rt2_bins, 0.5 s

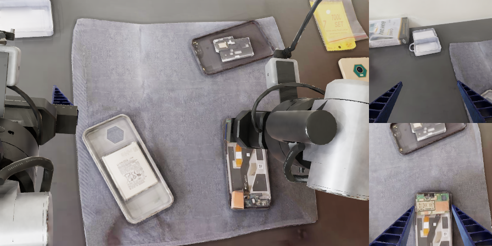R 379 -131 35, 42 -5 -90, -10 -99 0, 70. L 441 234 97, 81 -9 -58, -12 -99 -1, 103. Camera 157 194 705, 32 -29 -90, -15 -96 25

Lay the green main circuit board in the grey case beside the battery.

0 129 128 118 130 146 127 119 128 128 128 128 128 128 0
